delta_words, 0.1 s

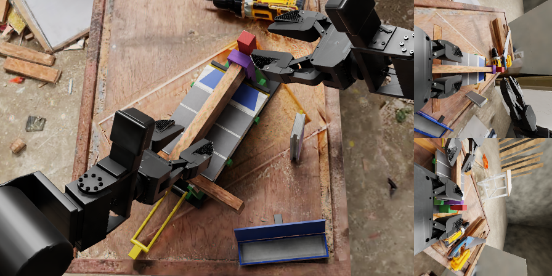R -15 653 389, -77 42 48, 54 1 84, 41. L -150 724 261, 40 67 63, 84 0 -54, 40. Camera 849, -16 93 33, 99 17 0

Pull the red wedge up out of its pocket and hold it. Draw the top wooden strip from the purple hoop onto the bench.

R left 12 down 12 away 11 cw 1 open 1 L right 0 tipaway 0 open 1
